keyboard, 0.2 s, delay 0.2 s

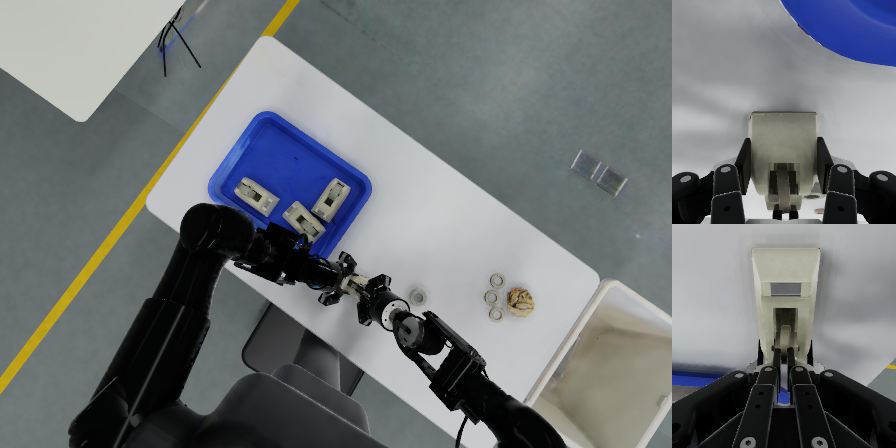R 65 932 -136, -38 90 19, -44 1 -90, 8. L 38 974 -124, 48 84 -24, 44 0 90, 49. Camera 1003, 0 100 3, 100 0 0

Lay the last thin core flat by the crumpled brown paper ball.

R> r4 x8 L> x43
